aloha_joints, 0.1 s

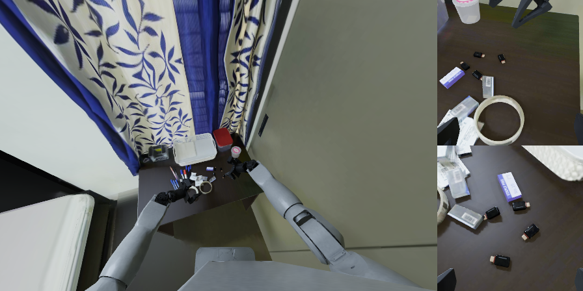R joints -22 -12 34 51 7 -8 41, 622 -15 117, 30 65 -70, 91 -42 0, 89. L joints -10 28 -13 -82 6 -5 43, 468 191 169, 48 -75 -45, -84 -54 -1, 89. Torso joints -30. Base. Camera 159 59 1005, 60 0 -80, 0 -100 0
[-0.177, 0.490, -0.234, -1.427, 0.107, -0.089, 0.759, 0.99, -0.382, -0.209, 0.600, 0.888, 0.118, -0.140, 0.718, 0.99, -0.030, 0.000, 0.000, 0.000]

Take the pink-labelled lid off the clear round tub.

[-0.177, 0.490, -0.234, -1.427, 0.106, -0.089, 0.759, 0.99, -0.382, -0.209, 0.600, 0.888, 0.118, -0.140, 0.718, 0.99, -0.030, 0.010, 0.003, -0.014]
